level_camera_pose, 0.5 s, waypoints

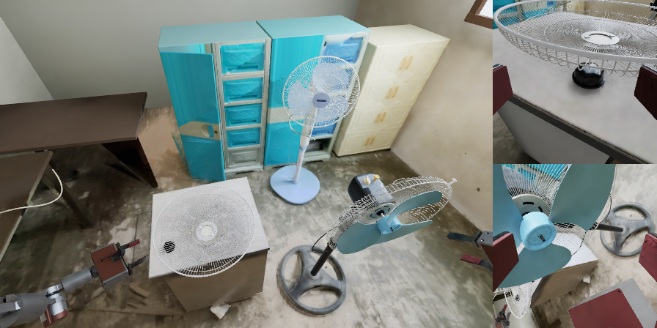R 643 680 327, -30 69 66, 60 68 -43, 84. L -435 921 434, 73 29 62, 66 -4 -75, 84. Base. Camera 988, 0 70 71, 100 0 0
R661670332470569566560568457084 L391730359573529562566496425084 B500500500

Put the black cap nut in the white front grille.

R661671332470569566560567457084 L391733357578526557560498420084
